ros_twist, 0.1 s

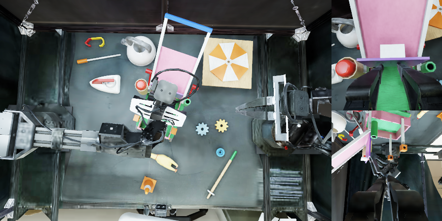R 58 -197 336, -1 85 -52, -100 -1 -1, 0. L 112 0 236, 68 -20 -70, -30 -95 -3, 21. Camera 11 3 855, 8 -1 -100, 1 -100 2

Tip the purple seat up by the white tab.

right_twist: {linear: {x: 0.002, y: -0.004, z: -0.002}, angular: {x: -0.05, y: -0.02, z: 0.04}}
right_gripper: {position: 0.000}
left_twist: {linear: {x: 0.018, y: -0.009, z: 0.000}, angular: {x: 0.02, y: 0.04, z: 0.02}}
left_gripper: {position: 0.020}
